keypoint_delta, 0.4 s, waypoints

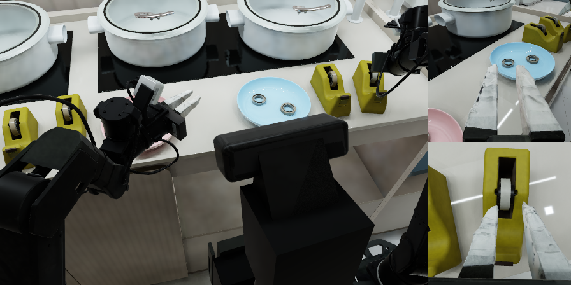R 435 555 713, 4 73 68, 100 1 -7, 26. L -46 486 529, 65 1 76, 76 0 -65, 17. Camera 658, 0 77 64, 100 0 0

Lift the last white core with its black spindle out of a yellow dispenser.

R499526509499502499508502497 L500500500504500497497500503
